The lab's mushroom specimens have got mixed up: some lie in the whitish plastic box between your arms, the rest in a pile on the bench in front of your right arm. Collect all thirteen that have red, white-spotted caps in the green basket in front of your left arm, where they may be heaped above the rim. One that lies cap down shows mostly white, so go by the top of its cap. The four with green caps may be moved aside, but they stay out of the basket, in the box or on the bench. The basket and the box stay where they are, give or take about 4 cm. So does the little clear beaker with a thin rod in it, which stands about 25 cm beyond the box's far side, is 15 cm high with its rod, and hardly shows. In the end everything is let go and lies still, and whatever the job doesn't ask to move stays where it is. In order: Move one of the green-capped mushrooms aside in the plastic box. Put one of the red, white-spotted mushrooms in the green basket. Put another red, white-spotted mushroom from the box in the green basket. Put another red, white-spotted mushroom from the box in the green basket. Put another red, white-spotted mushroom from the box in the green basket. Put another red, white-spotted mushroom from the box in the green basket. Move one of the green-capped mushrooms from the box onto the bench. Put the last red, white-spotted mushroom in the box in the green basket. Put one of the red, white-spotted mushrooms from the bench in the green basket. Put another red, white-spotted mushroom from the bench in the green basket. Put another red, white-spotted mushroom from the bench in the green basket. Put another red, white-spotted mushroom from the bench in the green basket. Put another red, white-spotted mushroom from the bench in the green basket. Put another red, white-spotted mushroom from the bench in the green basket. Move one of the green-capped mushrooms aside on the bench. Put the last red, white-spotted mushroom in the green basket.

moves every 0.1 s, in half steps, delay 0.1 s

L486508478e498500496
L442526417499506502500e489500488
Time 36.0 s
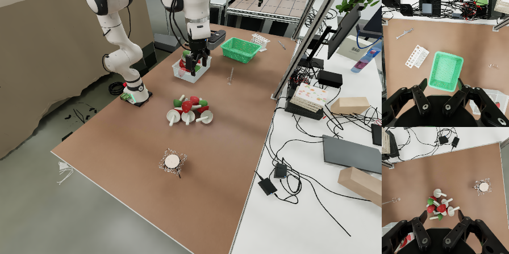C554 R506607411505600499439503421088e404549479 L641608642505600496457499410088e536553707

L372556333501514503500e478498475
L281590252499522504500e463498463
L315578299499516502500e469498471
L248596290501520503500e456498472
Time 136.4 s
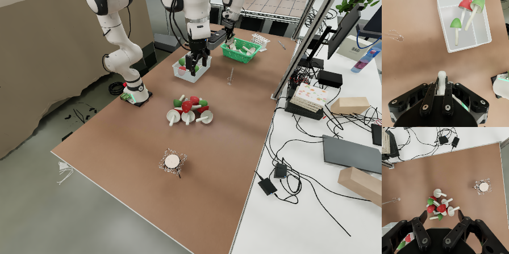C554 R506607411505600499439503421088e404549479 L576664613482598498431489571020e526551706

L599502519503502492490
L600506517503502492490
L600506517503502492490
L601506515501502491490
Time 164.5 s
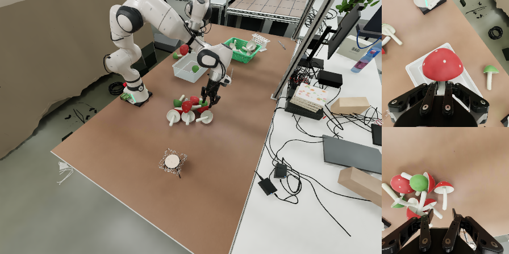C554 R518680426475594477563498422056e432563469 L494668579476597491452496588020e514554694

R505600489 L588490545513462492490
R503598485 L588488548513462492490
R501594484 L586488548513462492490
R500582483 L584490550513462492490
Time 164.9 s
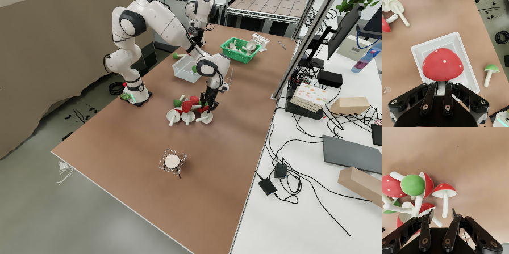C554 R517693425474594477564499423056e435567466 L508668584481598493436493576020e516552697

R500572483 L583492549513462492490
R500564483 L584492547513460492490
R500562483 L584492547512460493490
R500558483 L582492546512460493490
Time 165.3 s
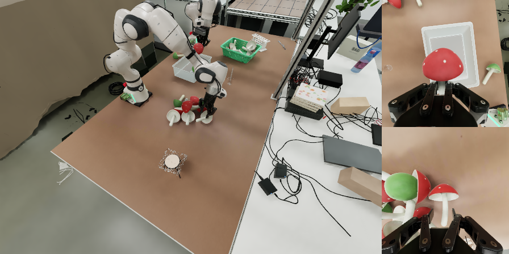C554 R515702423474594477564499423056e438570464 L522667589487599497421492561020e517552700

R500556483 L582492546513462495490
R503544488497502498460 L581494545514462493490
R507532490497502498460 L582494543513462492490
R509522494498502496460 L581494541513462492490
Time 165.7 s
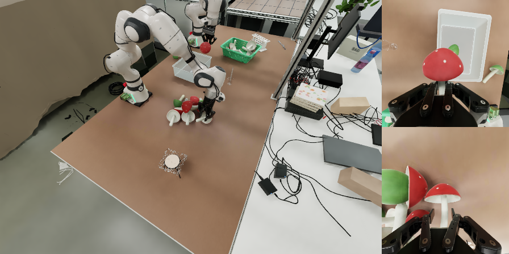C554 R514707422474594477564499423043e439571463 L536666595491600501410492544020e519551702

R511516495498504496460 L581492538512462493490
R511512495499504497467 L579492537512462493490
R511512495499504497476 L580490535512462493490
R511488495499502497481 L580490532513462492490
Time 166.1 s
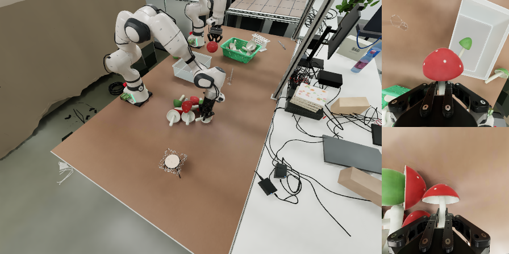C554 R514708422475594477564498423019e439572463 L549666601495600506403494524020e520551703

R509462497499502497481 L582490529511462491490
R509432497498502499482 L580492525508462491490
R506406499 L579494522505464489490
R499412504 L558498515503474492490
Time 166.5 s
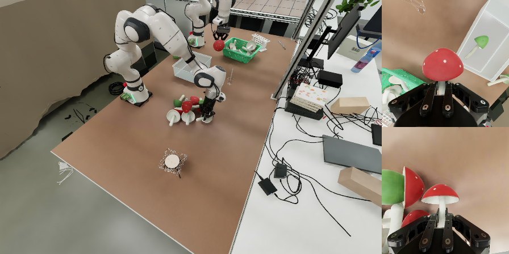C554 R516703420476594475563495423019e438570463 L562665606499600510400499504020e522551703

R493406510 L550498512503478492490
R491402513507500504490 L545500509503478492490
R490396515507500504490 L549500509503476492490
R490418515509498504490 L538500504502484494490
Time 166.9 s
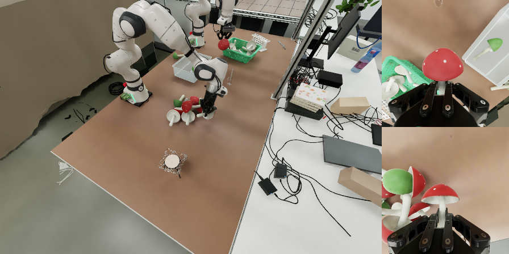C554 R516691419477593473562493422019e434566466 L570665610503599511400503492020e523551704

R490414522509498504490 L540500505502484494490
R490412529508498506490 L544502506502482494490
R491402535508498506490 L552502506501478491490
R492418533509496504490 L542502502502484494490
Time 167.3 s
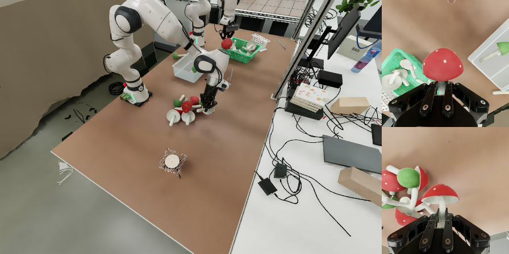C554 R516679420476593473562493422019e429562469 L577665613505599512402507482020e524551704

R491422542509496504490 L553504504501480491490
R490428551509496504490 L565504508502474489490
R489446545508496506490 L580504513502468487490
R490462537508496506490 L590506517502464487490
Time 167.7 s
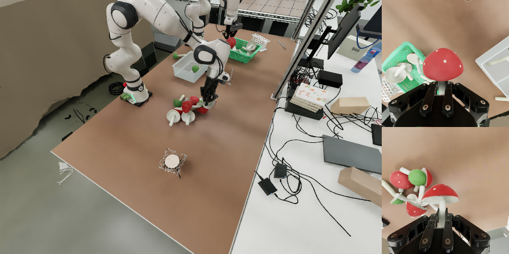C554 R516670424477594474562493422018e426559471 L585665616509599515406513470020e525552703

R489478527508498506490 L592506517502464487490
R490488522508498506490 L592506514501464484490
R491490520509498504490 L590508513501464484490
R491490520509498504490 L591508511501462484490
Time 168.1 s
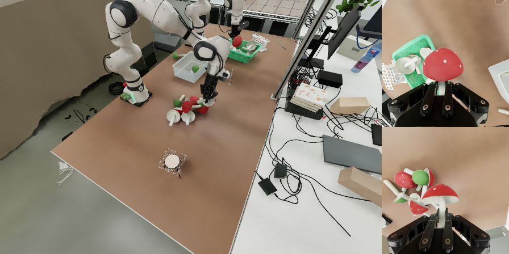C554 R516669425476594474562494422018e425558472 L599665622513597519415521452020e528552701

R493488517508498503490 L591508511501462484490
R498488511 L594508511501464484490
R501492506 L593512512502462482490
R502496501 L593518512502458482490
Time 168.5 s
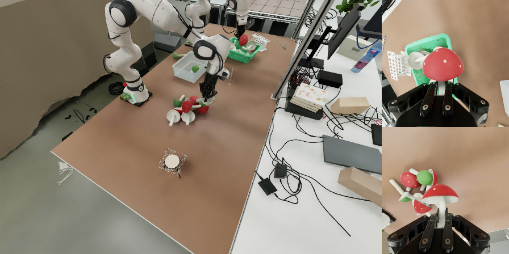C554 R515667427475594477563497422018e424558473 L612665627517596523428528436020e531554698

L585532510503462485490
L579544505502468487490
L560566497501482491490
L546582490499492494490
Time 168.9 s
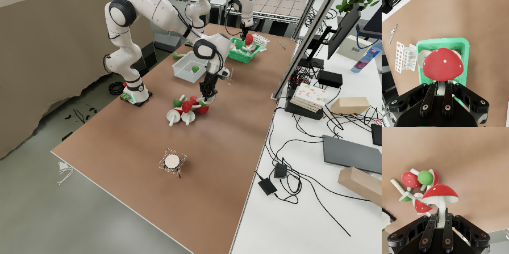C554 R515667427475594477563498422018e424558473 L623670631519594528443534425020e536557693

L528594483
L520596482
L511586483
L507576486
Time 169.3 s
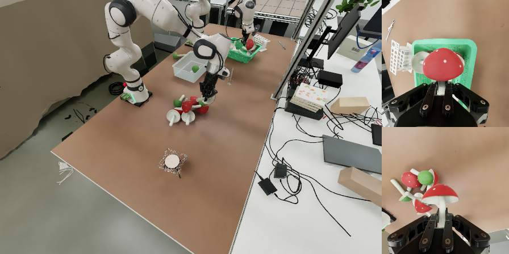C554 R515667427475594477563498422018e424558473 L626682631519594530444535425020e540560687

L505564486
L503558488
L502540489496502499522
L501528491496502499522
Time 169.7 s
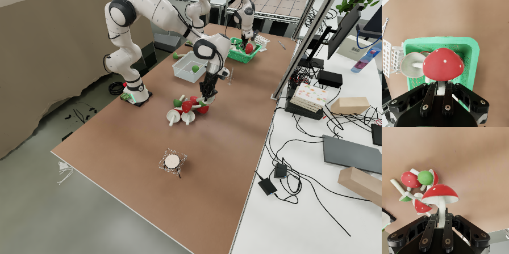C554 R515667427475594477563498422018e424558473 L626690630519593530444536425020e542563683

L501516491496502499522
L502510489494502498514
L497486483494502498500
L493464478
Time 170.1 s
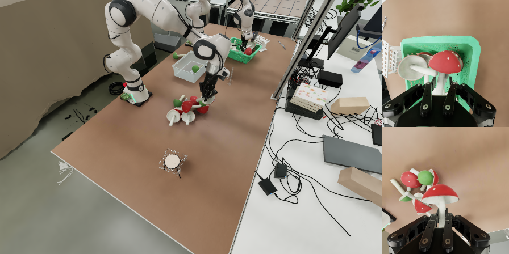C554 R515667427475594477563498422018e424558473 L626691630519594530444535425042e542563682

L488436482
L486410485
L483412493
L476414518493500507538
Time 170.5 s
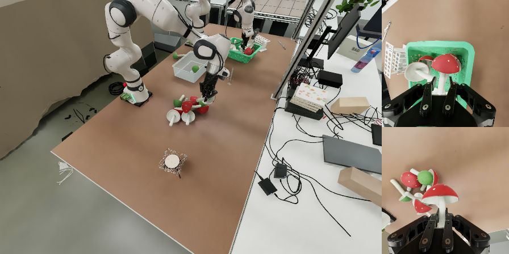C554 R515667427475594477563498422018e424558473 L626682627521594527445534424042e540561686

L470422540484500513538
L466436550482500516535
L460446560479502520526
L455456559479502520517
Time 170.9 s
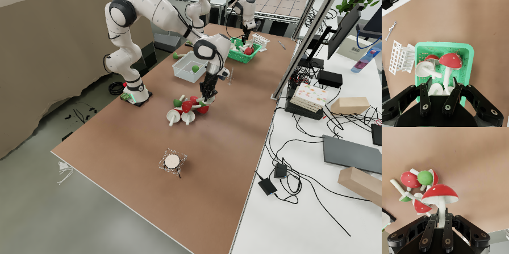C554 R515667427475594477563498422018e424558473 L626672632518596521446527420073e536556694

L454464551479504520508
L455472542480504518500
L459480528485506514500
L464484521487506513500
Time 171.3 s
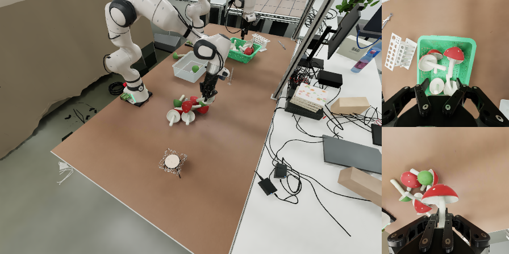C554 R515667427475594477563498422018e424558473 L623667640511598514446518418081e533553703

L468486515488506511500
L471488514489506509500
L474486514489506509500
L475486515489506509500
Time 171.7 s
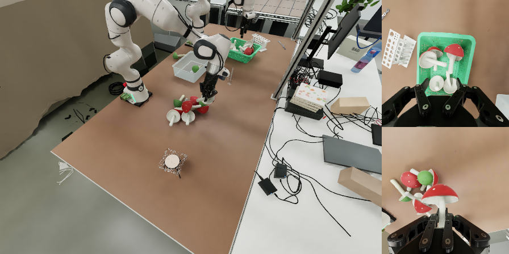C554 R515667427475594477563498422018e424558473 L621665642509599511446514417081e531552707

L477486513489506509500
L478490511490506508500
L479492505492506509500
L480496501493506507500
